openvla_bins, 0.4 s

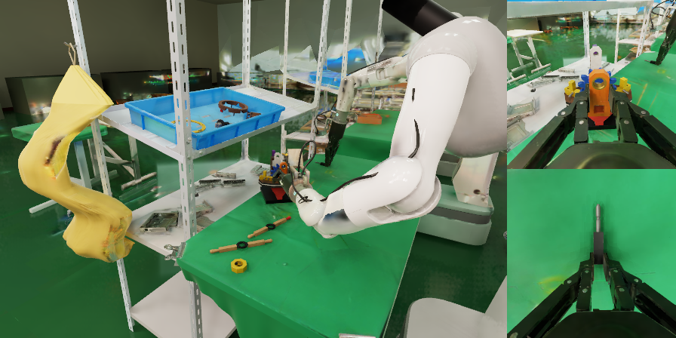R 391 -26 1586, -14 88 46, 66 -27 70, 13. L 108 8 1082, -11 -25 96, 99 -2 11, 26. Camera 551, 0 -94 -35

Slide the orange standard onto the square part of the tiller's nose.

128 128 128 128 128 128 0 127 125 135 129 126 126 35
